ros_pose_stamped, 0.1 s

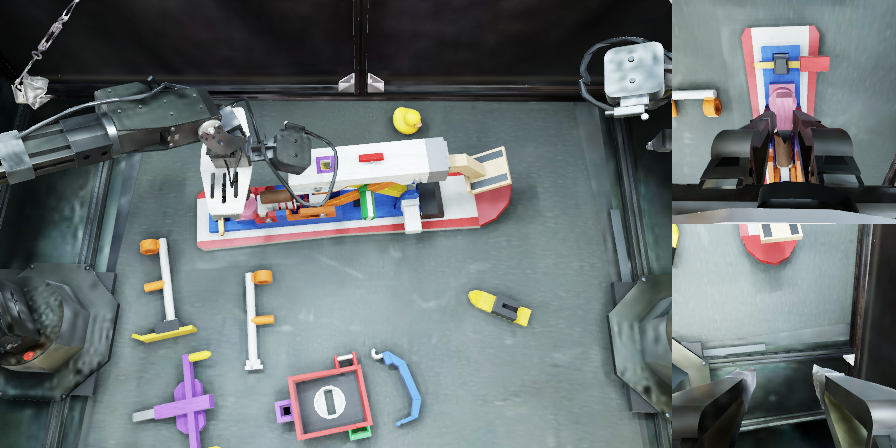R 207 -332 286, 19 9 -98, 98 -2 19, 39. L 196 180 107, 1 0 -100, 100 8 1, 13. Camera -127 -7 849, 35 5 -94, 3 -100 -4
right_pose: {position: {x: 0.2068, y: -0.3321, z: 0.2857}, orientation: {x: 0.706, y: 0.700, z: 0.101, w: 0.034}}
right_gripper: {position: 0.0389}
left_pose: {position: {x: 0.1955, y: 0.1799, z: 0.1068}, orientation: {x: 0.678, y: 0.735, z: 0.004, w: 0.004}}
left_gripper: {position: 0.0133}

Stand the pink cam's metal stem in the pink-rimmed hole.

right_pose: {position: {x: 0.2068, y: -0.3318, z: 0.2855}, orientation: {x: 0.706, y: 0.700, z: 0.102, w: 0.034}}
right_gripper: {position: 0.0388}
left_pose: {position: {x: 0.1953, y: 0.1799, z: 0.1068}, orientation: {x: 0.679, y: 0.734, z: 0.002, w: 0.004}}
left_gripper: {position: 0.0000}
